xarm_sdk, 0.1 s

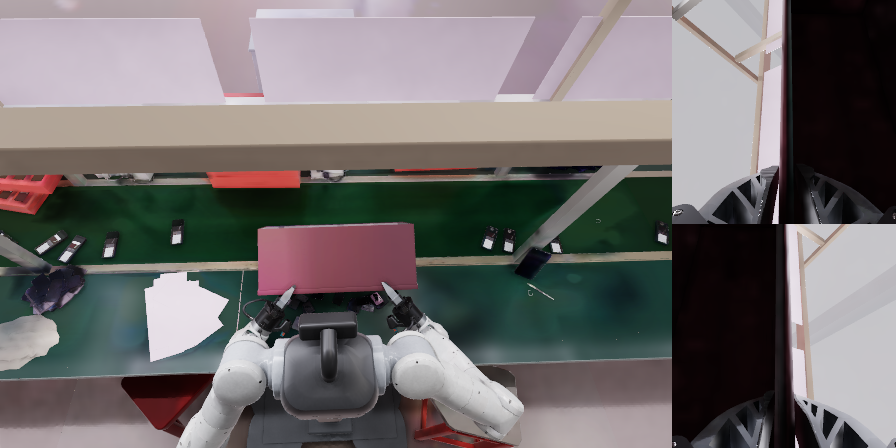R 289 -198 220, 65 64 42, -55 0 83, 10. L 287 117 218, 64 -65 41, 54 0 -84, 10. Camera -135 2 1347, 51 -3 -86, -3 -100 1
right.set_servo_cartesian([289.3, -197.7, 220.2, 63.1, 20.6, 124.4])
right.set_gripper_position(109)
left.set_servo_cartesian([287.2, 117.0, 218.3, -63.8, 20.7, -125.3])
left.set_gripper_position(104)

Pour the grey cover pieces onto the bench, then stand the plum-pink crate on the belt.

right.set_servo_cartesian([299.0, -196.9, 227.9, 66.8, 18.7, 126.2])
right.set_gripper_position(0)
left.set_servo_cartesian([297.8, 117.8, 227.5, -66.6, 18.3, -126.3])
left.set_gripper_position(0)
